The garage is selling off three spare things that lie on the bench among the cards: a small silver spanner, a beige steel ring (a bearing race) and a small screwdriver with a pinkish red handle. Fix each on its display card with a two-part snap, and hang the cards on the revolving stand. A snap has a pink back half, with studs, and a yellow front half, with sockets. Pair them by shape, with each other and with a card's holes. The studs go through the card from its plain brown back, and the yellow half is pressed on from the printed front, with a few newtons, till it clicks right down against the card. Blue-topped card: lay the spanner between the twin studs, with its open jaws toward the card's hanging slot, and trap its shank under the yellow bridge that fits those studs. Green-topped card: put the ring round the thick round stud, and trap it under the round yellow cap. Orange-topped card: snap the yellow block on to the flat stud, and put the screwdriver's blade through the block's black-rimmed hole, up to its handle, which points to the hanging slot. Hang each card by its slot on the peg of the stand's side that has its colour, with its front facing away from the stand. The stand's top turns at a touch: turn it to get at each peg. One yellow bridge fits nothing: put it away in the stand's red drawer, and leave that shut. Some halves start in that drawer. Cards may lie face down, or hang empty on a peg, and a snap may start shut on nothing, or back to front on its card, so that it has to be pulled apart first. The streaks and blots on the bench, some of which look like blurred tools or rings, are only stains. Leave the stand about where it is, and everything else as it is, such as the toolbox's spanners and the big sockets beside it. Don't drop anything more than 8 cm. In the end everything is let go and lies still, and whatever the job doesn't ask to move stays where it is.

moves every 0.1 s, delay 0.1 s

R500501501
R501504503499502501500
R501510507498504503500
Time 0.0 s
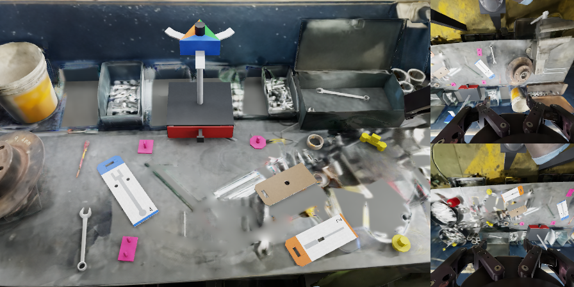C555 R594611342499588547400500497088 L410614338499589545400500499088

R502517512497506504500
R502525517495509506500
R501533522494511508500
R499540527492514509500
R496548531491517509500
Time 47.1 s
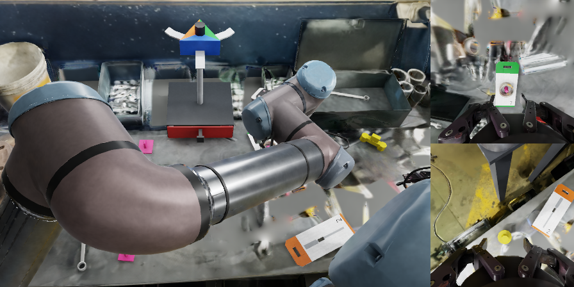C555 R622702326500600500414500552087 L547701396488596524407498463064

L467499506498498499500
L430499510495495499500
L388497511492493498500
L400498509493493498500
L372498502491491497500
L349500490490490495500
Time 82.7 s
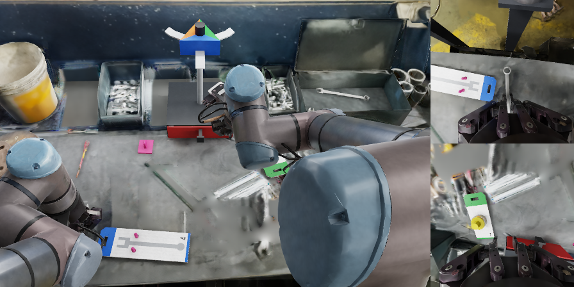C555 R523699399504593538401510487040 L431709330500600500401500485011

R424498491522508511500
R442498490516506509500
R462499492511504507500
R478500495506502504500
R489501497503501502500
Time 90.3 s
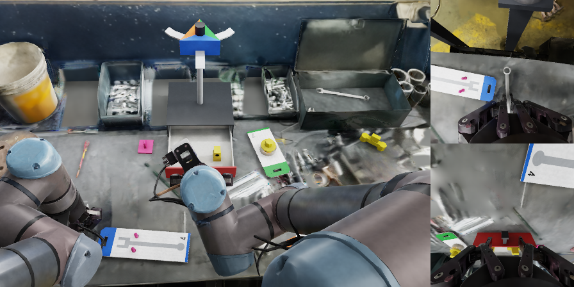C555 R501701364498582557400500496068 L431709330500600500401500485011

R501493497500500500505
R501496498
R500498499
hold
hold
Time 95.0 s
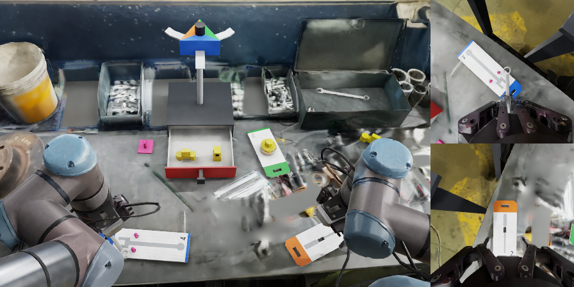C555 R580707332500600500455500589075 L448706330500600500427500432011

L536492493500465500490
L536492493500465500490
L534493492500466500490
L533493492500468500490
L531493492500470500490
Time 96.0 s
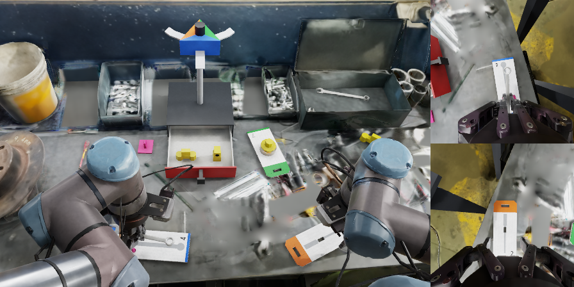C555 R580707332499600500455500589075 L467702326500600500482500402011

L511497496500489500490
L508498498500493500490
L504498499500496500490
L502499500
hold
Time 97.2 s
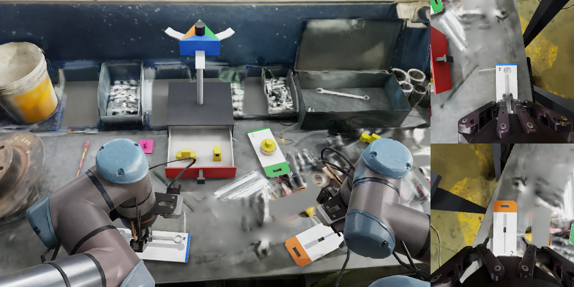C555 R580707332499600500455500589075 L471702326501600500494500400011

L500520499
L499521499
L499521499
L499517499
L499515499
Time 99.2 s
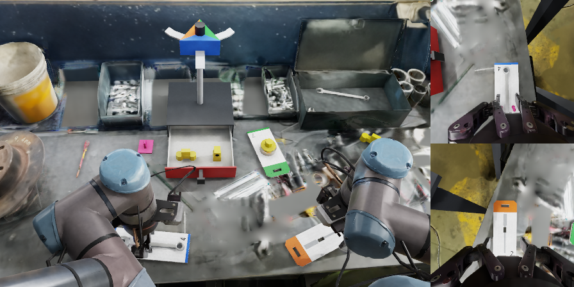C555 R580707332499600500455500589075 L470708325501600500494500400040

L500488500
L500492500
L500495501
L501497501
L501498501
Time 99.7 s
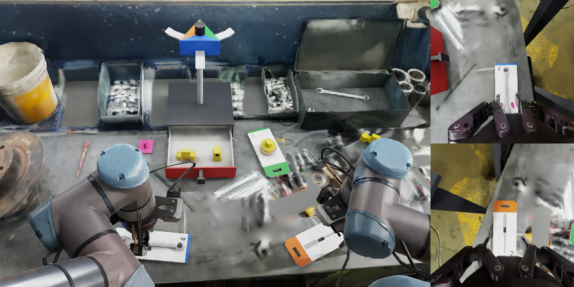C555 R580707332499600500455500589075 L470705325501600500494500400040

hold
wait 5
L502500503500502500500
L504498507500505501500
L508496513500510501500
L511494518500514501500
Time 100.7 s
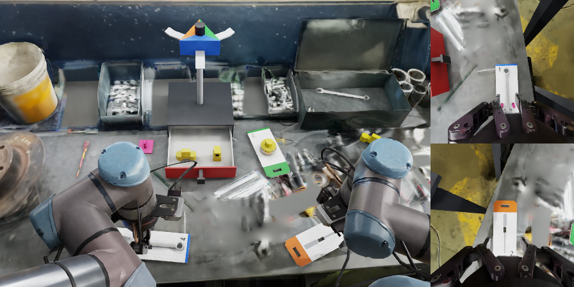C555 R580707332499600500455500589075 L471704326501600500492500400040

L514493524500518500500
L516492529500522500500
L519491534500525500500
L520490539500529500500
L522490543500531500500
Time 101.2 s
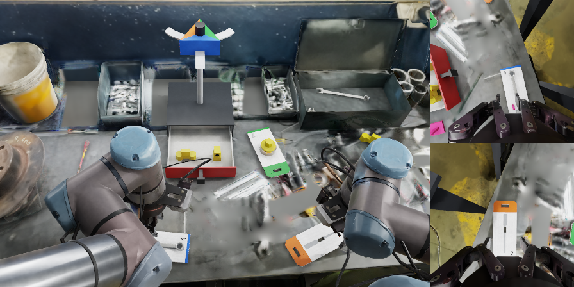C555 R580707332499600500455500589075 L475702334500600500473500404040

L522490547500534500500
L523491550500535500500
L522492552500537500500
L522493554500538501500
L520494555500538501500
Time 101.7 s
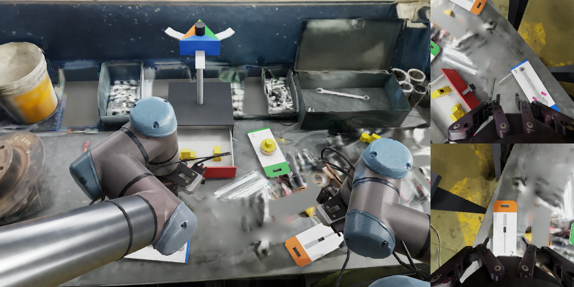C555 R580707332499600500455500589075 L482699348500600500442500419040

L519495556500538501500
L517496556500538500500
L515498556500537500500
L513499554500536500500
L511500552500535500500
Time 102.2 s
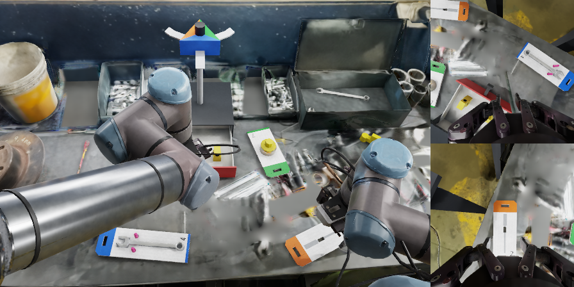C555 R580707332499600500455500589075 L487698365500600500415500448040

L510501549500533500500
L508502545499531500500
L506502541499528500500
L505503536499524501500
L504503530500520500500
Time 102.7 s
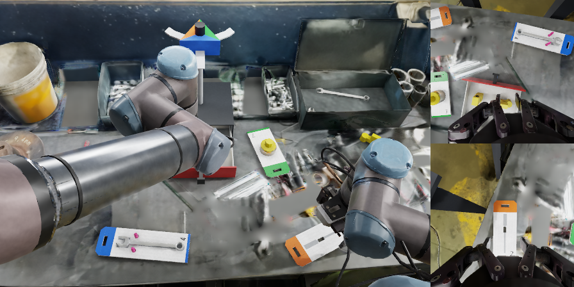C555 R580707332499600500455500589075 L489698379500600500402500479040

L503502524500516500500
L501502517500512500500
L500501511500508500500
L500501506500504500500
L500500503
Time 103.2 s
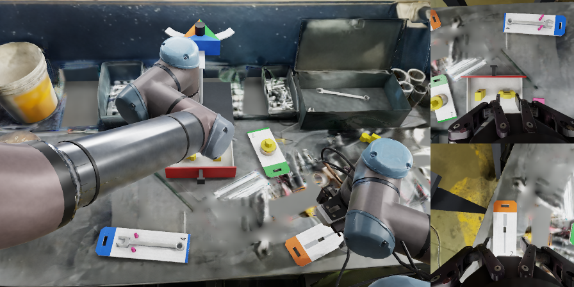C555 R580707332499600500455500589075 L490698386500600500400500495040

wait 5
L500502500
L500504500
L500508500
L500512500
L500515500500501500500
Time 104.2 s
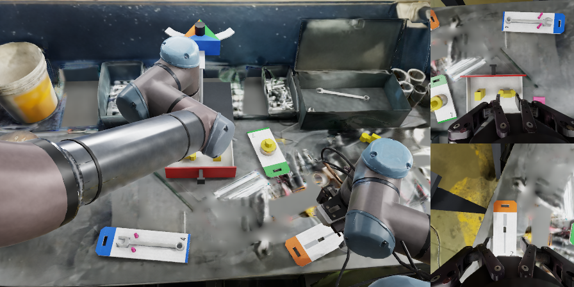C555 R580707332499600500455500589075 L490699387500600500400500496040

L499518500
L499517500
L499517500
L500513500
L500511500
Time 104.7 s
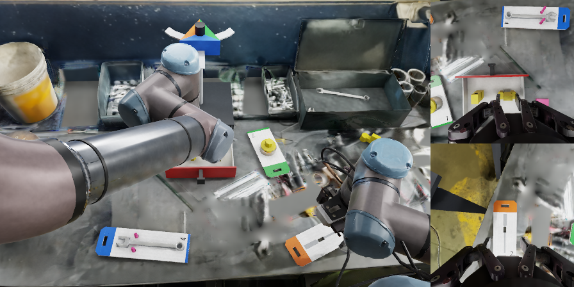C555 R580707332499600500455500589075 L490704387500600500400500497040

L500507500
L500505500
L500503500
hold
L500501500500500500460
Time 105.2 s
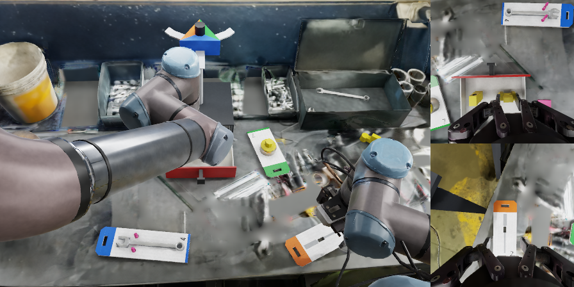C555 R580707332499600500455500589075 L490706387500600500400500497040

L500500500500500500460
L500499500500500500460
L500499500
L500499500500500500475
L499500499500500500475
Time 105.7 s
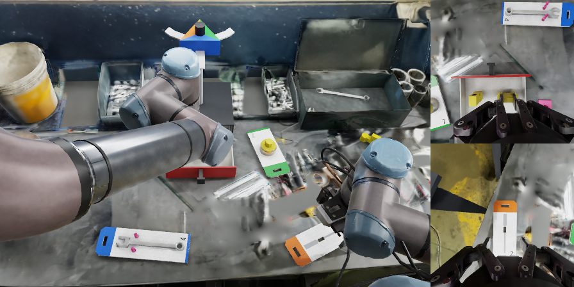C555 R580707332499600500455500589075 L490706387500600500400500497025

L499497499500500500475
L499493499
L499488499
L500482500
L500478500500506500490
L501475501500511500490
L501474501500518500490
L501474501500524500490
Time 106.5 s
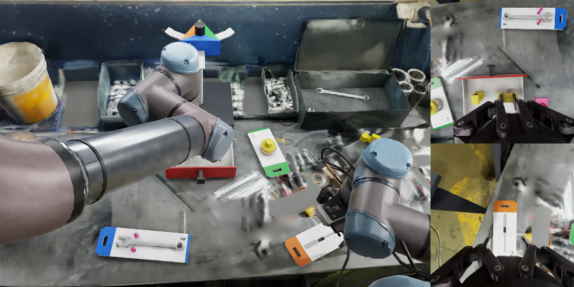C555 R580707332499600500455500589075 L490702387500600500400500501025

L501477501500523500490
L501480501500522500490
L501485500500515500490
L501489500500510500490
L501493500501505500490
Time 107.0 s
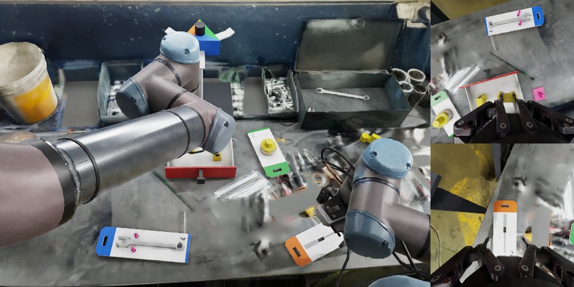C555 R580707332499600500455500589075 L490696387500600499402500522025

L501495500
L501496500
L501497500
L501498500
hold
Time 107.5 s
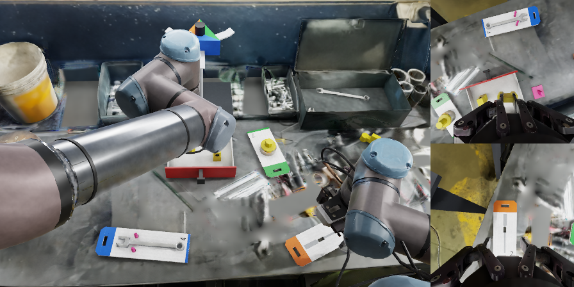C555 R580707332499600500455500589075 L490695387500600500403500525025

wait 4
L499500498499501500490
L497499492499505500490
L495498483499511500490
L491496472500518500490
L488495461500525500490
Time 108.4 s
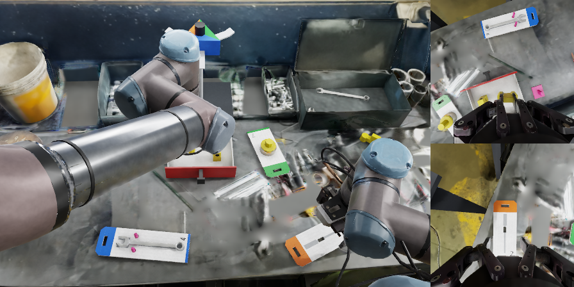C555 R580707332499600500455500589075 L489694385500600500404500529025

L484494450500531500490
L480495441500537500490
L476497433500542500490
L471499428500546500490
L467502424500548500490
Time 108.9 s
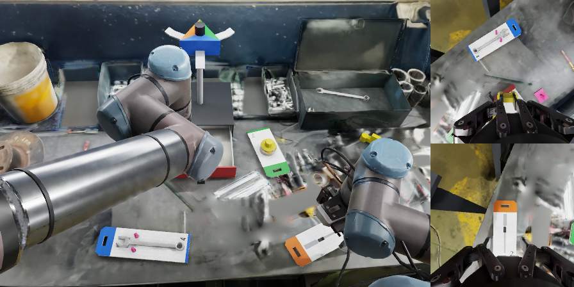C555 R580707332499600500455500589075 L485693370500600500419500558025

L464505422500550500490
L461508422500550500490
L459511424500550500490
L459514428500548500490
L460516434500545500490
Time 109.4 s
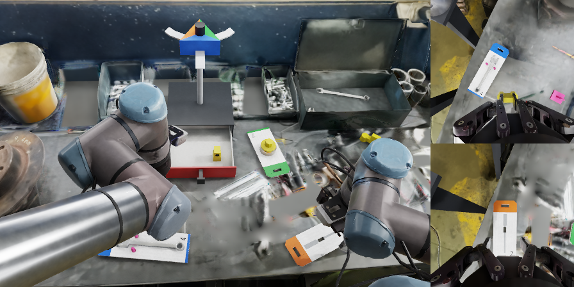C555 R580707332499600500455500589075 L475694347500600500458500591025

L463517441500540501490
L467516449500535501490
L472514459500528501490
L479511470500521500490
L486507481500514500490
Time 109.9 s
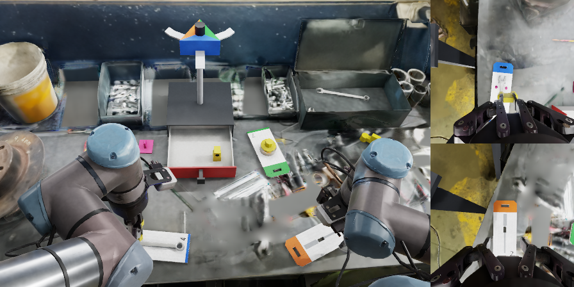C555 R580707332499600500455500589075 L465698329499600500497500600025

L492504489500508500490
L496502495500504500490
L498501497
hold
hold
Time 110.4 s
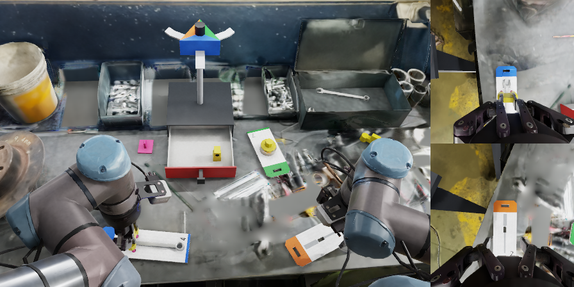C555 R580707332499600500455500589075 L463700326499600500506500600025

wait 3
L500503501
L500506501
L500506501
L500508500
L499509500
L499508500
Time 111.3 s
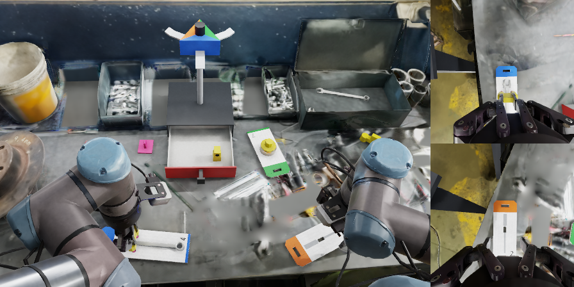C555 R580707332499600500455500589075 L463701325500600500506500600025

L499508500
L500508500
L500508500
L500507500
L500506500
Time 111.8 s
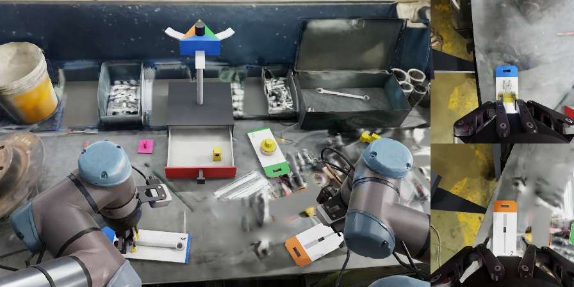C555 R580707332499600500455500589075 L463703325500600500506500600025

L500506500
L500505500
L500505500
L499504500
L499504500
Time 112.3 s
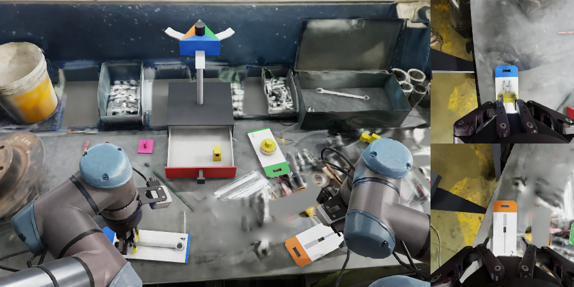C555 R580707332499600500455500589075 L463705325500600500506500600025

L499504500
L499504500
L499504500
L500504500
L500503500
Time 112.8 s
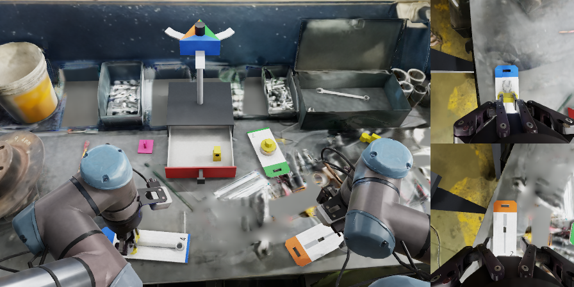C555 R580707332499600500455500589075 L463706325500600500506500600025

L500502500
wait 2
L500499500
L500498500
L500497500
L499496500
L500496501
L500496501
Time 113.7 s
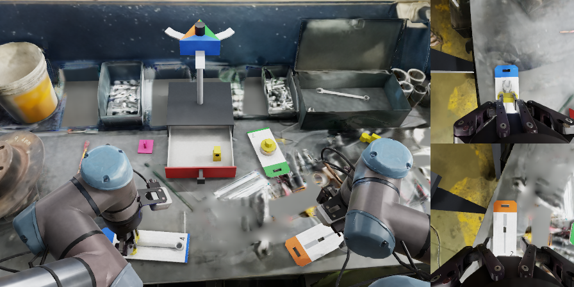C555 R580707332499600500455500589075 L462706325499600500506500600025

L500497501
L500497501
L500498501
hold
hold
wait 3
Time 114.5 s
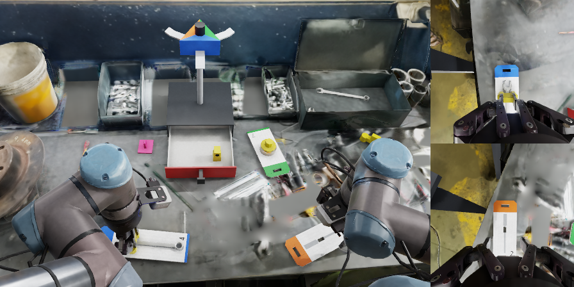C555 R580707332499600500455500589075 L462705326499600500506500600025

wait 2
L500502499
L500503499
L500503499500500500515
L500503499500500500515
L500503499500500500515
L500502499500500500515
L500500499500500500510
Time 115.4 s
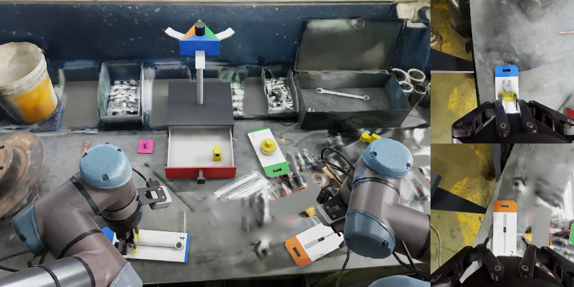C555 R580707332499600500455500589075 L462706326500600500506500600035

L500498500
L500492500
L500488500
L500483500
L501480501
L501478501499500495500
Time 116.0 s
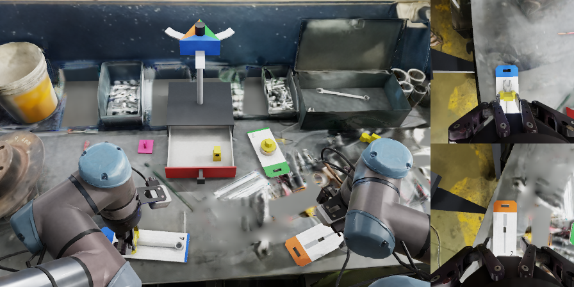C555 R580707332499600500455500589075 L462704325499600500506500600040

L501477500498500490500
L501480500497500488500
L501483500497499487500
L501487501498499490500
L501491501499500493500
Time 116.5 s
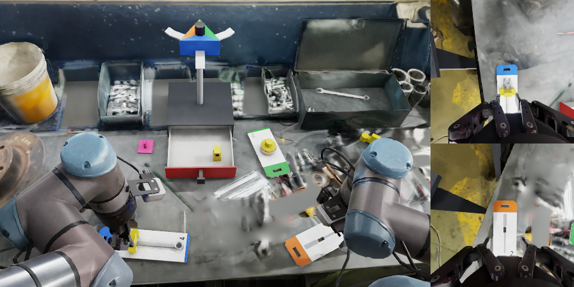C555 R580707332499600500455500589075 L463698325508600498506501600040

L501494501499500496500
L501497501
L501498501
L501498501
hold
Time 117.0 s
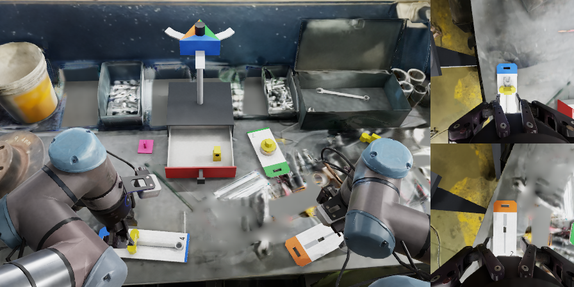C555 R580707332499600500455500589075 L463697325512599497506502600040

hold
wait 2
L502502500500500498500
L507507500500500492500
L514511500499500484500
L518513499499500477500
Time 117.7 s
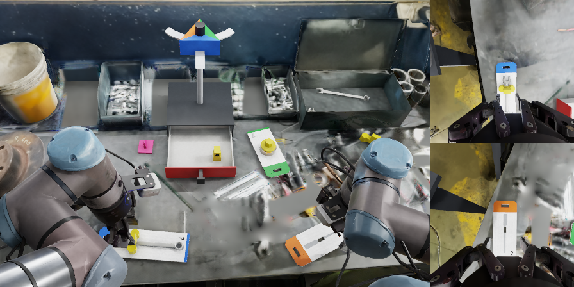C555 R580707332499600500455500589075 L464697326515599497506502600040

L520512498500500474500
L517508498501501477500
L511505498501501483500
L506502498501501490500
L503501499500500494500
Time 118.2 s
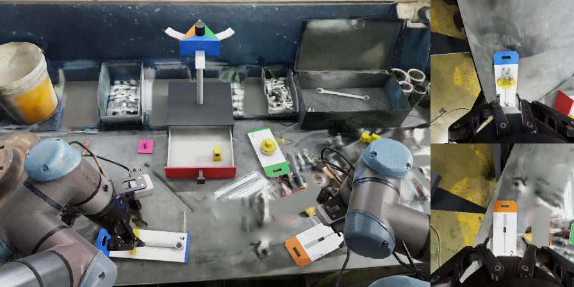C555 R580707332499600500455500589075 L469700325537593498506500600040

hold
hold
hold
hold
hold
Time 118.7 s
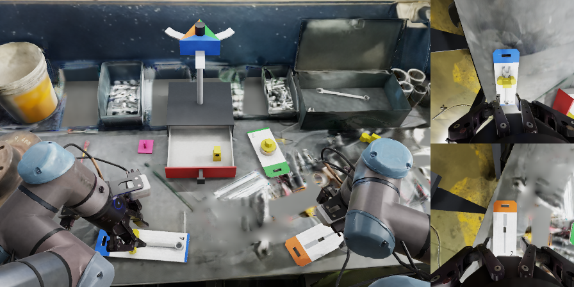C555 R580707332499600500455500589075 L469700325541591498506500600040

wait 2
L500501500
hold
L500502500500500501512
L499502500500500501512
L499503500500500501521
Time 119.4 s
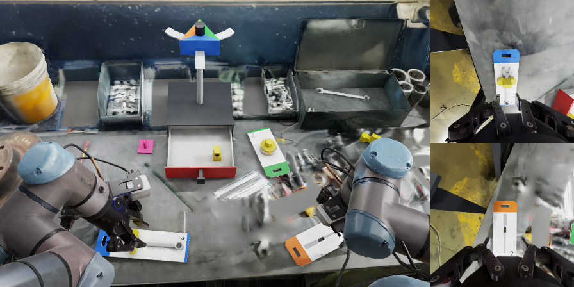C555 R580707332499600500455500589075 L469700325540591498506500600040

L499503500500500501521
L499504500500500501519
L499504500500500501518
L499504500500500500519
L500504500500500500518
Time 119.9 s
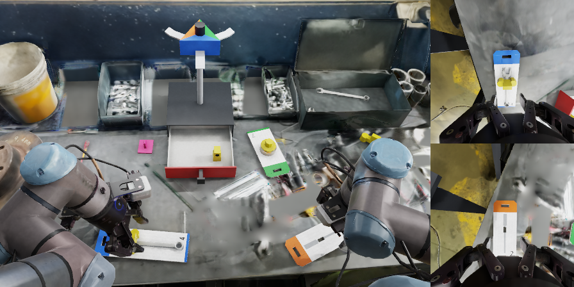C555 R580707332499600500455500589075 L469701325539592498506500600065

L500505500500500500517
L500506500500500500516
L500509500500500500509
L500512500500500500507
L500515500
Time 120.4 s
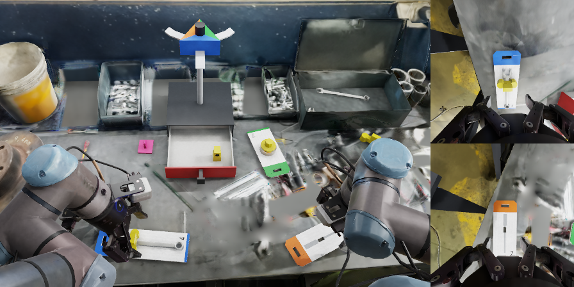C555 R580707332499600500455500589075 L469703325539592498506500600086

L500517500
L500519501
L500519501
L500520501
L500520500
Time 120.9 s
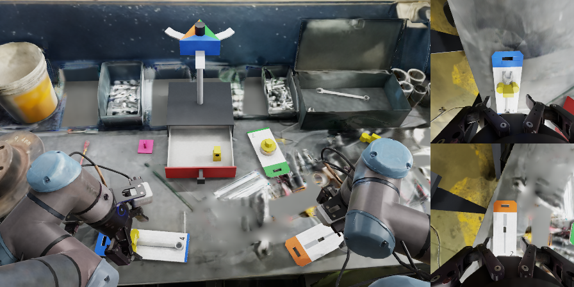C555 R580707332499600500455500589075 L469708325539592497506500600087

L500519500
L500517500
L500514500
L500511500
L500507500
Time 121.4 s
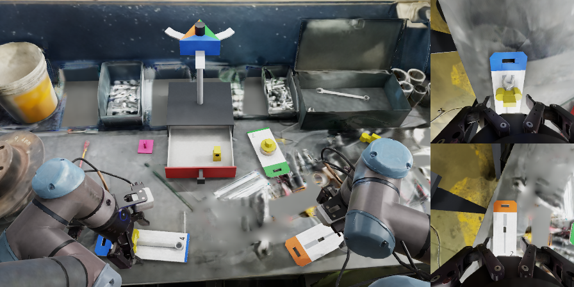C555 R580707332499600500455500589075 L469713325539592498506500600087

L500504500
hold
hold
L500500500500500500476
L500499500500500500476
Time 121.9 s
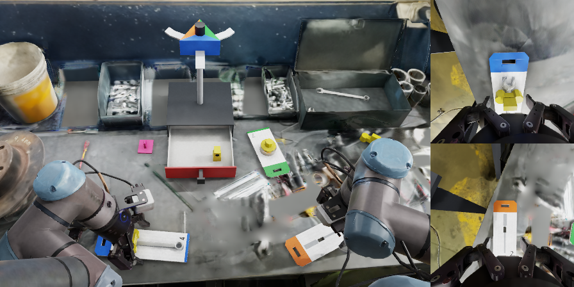C555 R580707332499600500455500589075 L469715325539592498506500600087

L500500500500500500476
hold
L500500500500500500491
L500500500500500500493
L500496500500500500490
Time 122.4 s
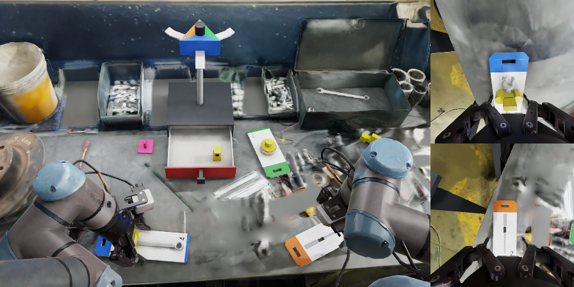C555 R580707332499600500455500589075 L469715325539592498506500600070

L500493500500500500490
L500487500
L500482501501501501490
L500484501
L500482501506505503490
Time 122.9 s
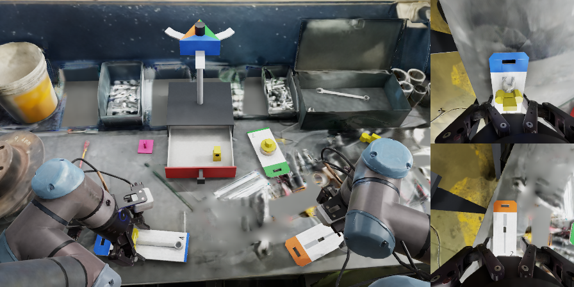C555 R580707332499600500455500589075 L469712325538592497506500600070

L500481501510510505490
L500479502515514508490
L500478501519518510490
L499477501521520512490
L499477501523522512490
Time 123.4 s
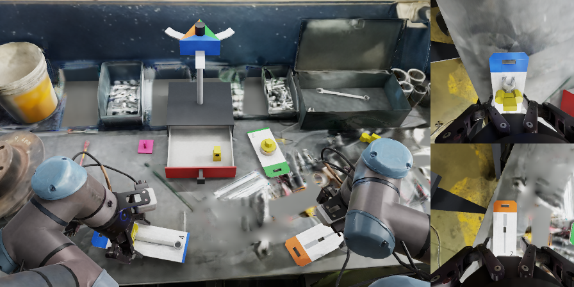C555 R580707332499600500455500589075 L469707325533594504517490598070

L499476502523522513490
L499476502523523513490
L499476502523523513490
L500476502523523513490
L500476501523522513490
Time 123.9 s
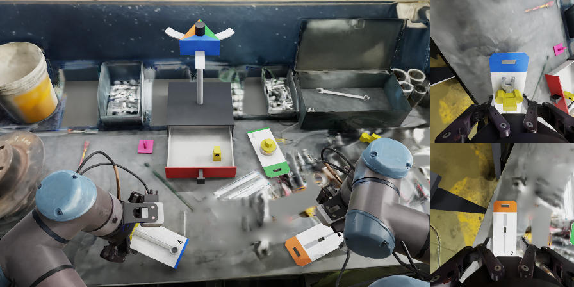C555 R580707332499600500455500589075 L468700326522595520541472587070

L500476501524522513490
L500475501524522513490
L500475502524523513490
L500478502521520511490
L500481502518517510490
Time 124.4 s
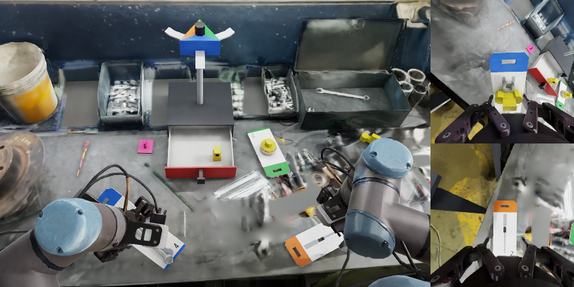C555 R580707332499600500455500589075 L468693326515591539564461566070

L500487501512512507490
L500492500508508504490
L500496500504504502490
L500498500502502501490
hold
